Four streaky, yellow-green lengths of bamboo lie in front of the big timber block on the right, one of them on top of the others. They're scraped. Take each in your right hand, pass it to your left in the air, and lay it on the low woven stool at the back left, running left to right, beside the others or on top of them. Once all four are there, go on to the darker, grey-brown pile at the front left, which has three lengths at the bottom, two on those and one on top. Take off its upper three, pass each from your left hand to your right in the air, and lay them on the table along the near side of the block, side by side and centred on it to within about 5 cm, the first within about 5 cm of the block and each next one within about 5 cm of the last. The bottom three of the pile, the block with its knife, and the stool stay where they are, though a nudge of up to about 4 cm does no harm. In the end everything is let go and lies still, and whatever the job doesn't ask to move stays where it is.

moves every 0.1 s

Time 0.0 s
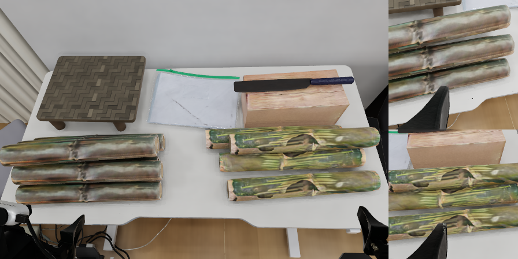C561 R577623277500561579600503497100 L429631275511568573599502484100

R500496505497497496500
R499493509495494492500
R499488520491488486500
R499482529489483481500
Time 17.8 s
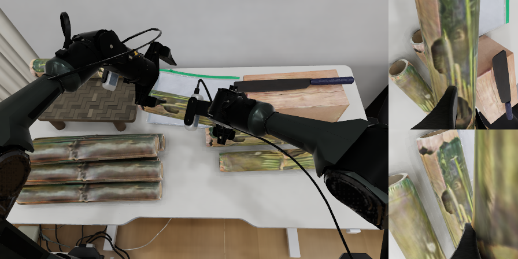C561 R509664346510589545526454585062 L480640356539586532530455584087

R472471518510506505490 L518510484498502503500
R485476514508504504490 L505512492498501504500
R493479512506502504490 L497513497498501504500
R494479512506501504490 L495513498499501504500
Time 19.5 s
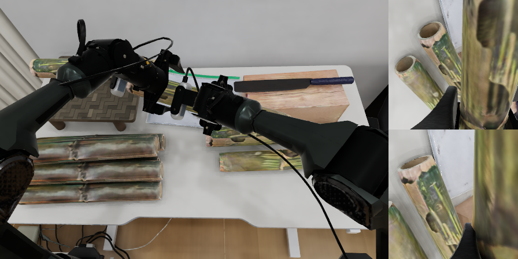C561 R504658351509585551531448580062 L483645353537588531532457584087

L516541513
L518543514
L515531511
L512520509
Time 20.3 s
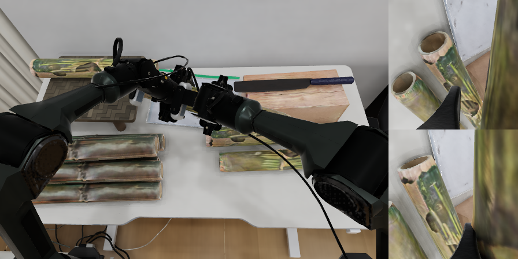C561 R503658351509585551531448580062 L488661357536588530534458584079

L503494503501499499463
L503495502500499499469
L502497499499499499482
R501500501 L502497498499499499483
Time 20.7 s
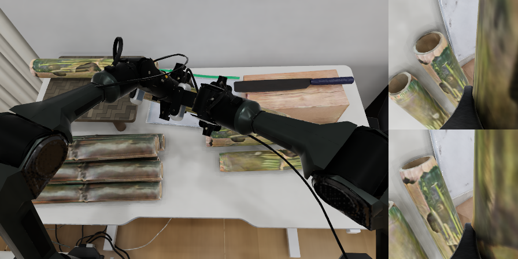C561 R503658350509585551531448580062 L488661358536588531533457584063

L502497498499500499483
L502497499499500499483
R501500501500500501530 L501497499
R501499501500500501530 L501497499
R499490494500500500522 L501497500
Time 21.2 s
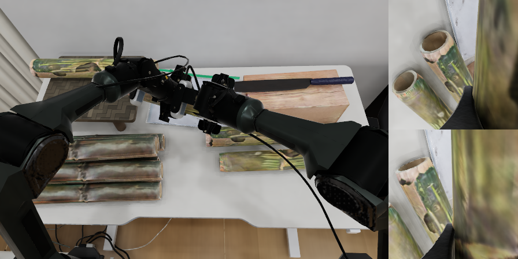C561 R504656351508585552532448579089 L488662357536589528534459585063

R497483486 L502495503
R508471476497497498500 L490495511502498499490
R520461468495495498500 L479496518502496499490
R544481472491490497500 L457498530502494500490
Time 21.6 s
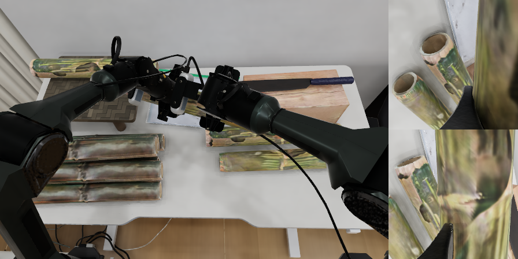C561 R506643346505584553531448579091 L486662359536589529533460585063

R564508478488488495500 L440498539503492500490
R575529485488488495500 L428497542503491499490
R575535487491488497500 L423496539503491499490
R570539490495489497500 L422496535503492499490
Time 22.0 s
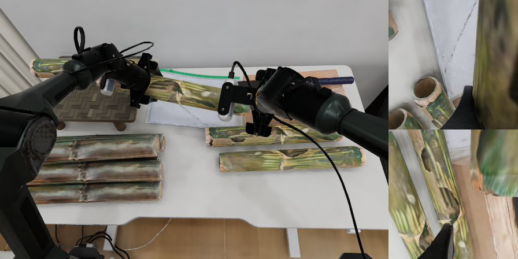C561 R531647342503589546521454586091 L463663372532589533524458588063

R567541495498491496500 L422496531504492499490
R564546498499492494500 L422497528504493499490
R563549500500494493500 L422498526504492499490
R559554499500493493500 L421499525504493499490
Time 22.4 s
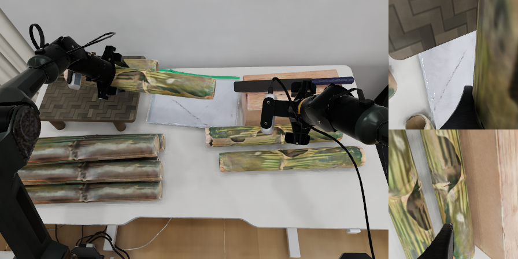C561 R554658342505588548514452587091 L438664381530587538516456588063

R557559497499492492500 L420500524504493499490
R550568490496490494500 L420502522504493499490
R544574482493488497500 L419505521503493498490
R530575470490487503494 L423507516503494498490
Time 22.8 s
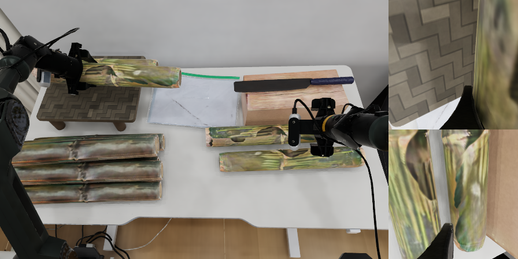C561 R571677340506588547505453588090 L412667389527586543509453588063

R520573460488487508494 L428509512503494499490
R507559458488489510500 L444516508503496499490
R499547459489491510500 L458523507503497499490
R495530470492494507500 L476528506
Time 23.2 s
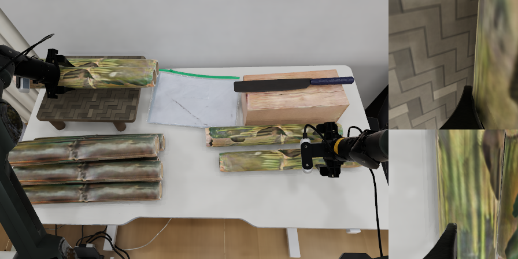C561 R575692331493591540499460592086 L393676392525586545504452588063

R495519479494497504500 L490529506
R496512485495498502500 L496516506
R496511486495498501500 L496502506503499500490
R497511486495499501500 L496492506503498500490
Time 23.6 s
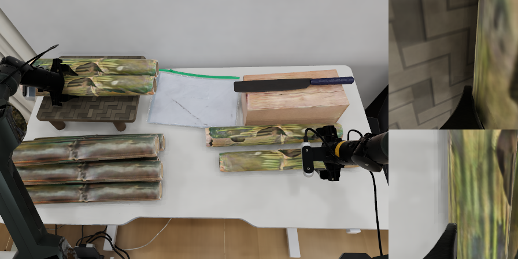C561 R575693329490592539498461592086 L392684392527586544504453588063

R497511487495500501500 L497489506503498500490
R498509489496500501500 L497490506503498500490
R498506492 L497490505503499500490
R499503496 L497491505
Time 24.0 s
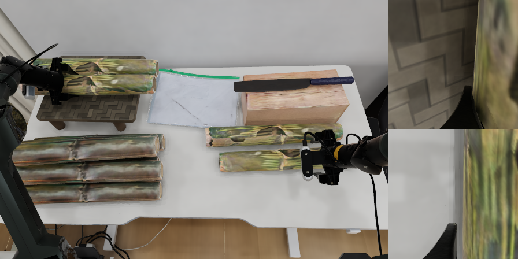C561 R574695326489593535498464593086 L392683393526585545504452588063

R500501498 L498493503
R500500500 L498495502
L499497501
L499498500
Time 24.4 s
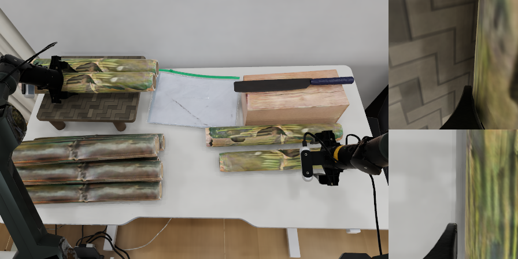C561 R574696326489593535498464593086 L392682393526585546504451587063

hold
hold
hold
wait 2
R498515507 L500508503
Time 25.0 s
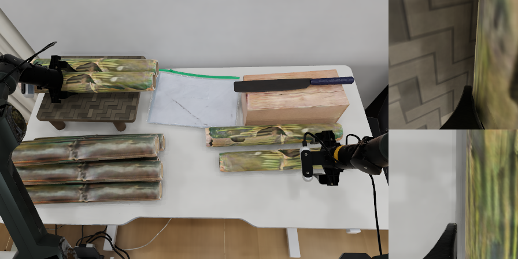C561 R574696326489593535498465594086 L392682394526585547504451587063

R496530514 L500516507
R494538520 L500518507
R494538524 L501520504
R495529521 L501517500
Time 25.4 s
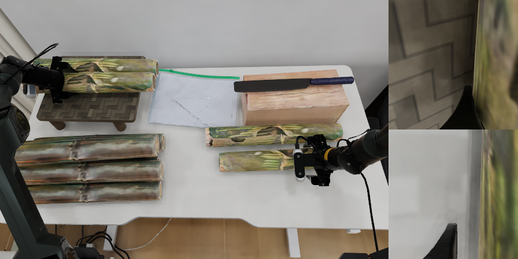C561 R573709329489594533499467594086 L391685395526584547504451587063

R496520517 L502513500
R497510512 L502509501
R498505510 L502508501
R498501508502500500488 L502508500499501500514
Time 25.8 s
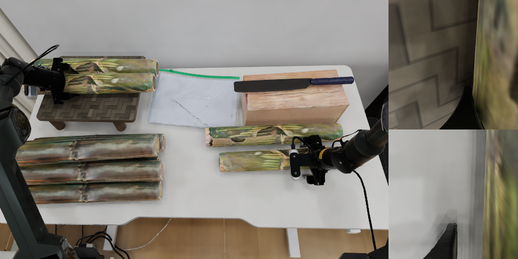C561 R572713331489594533499466594083 L391686396526584547503450587064

R498499507502500500488 L502507500499501500513
R499498506502499499464 L503506499499501500510
R499498505502499499470 L503510496
R500499501501499499483 L500502488
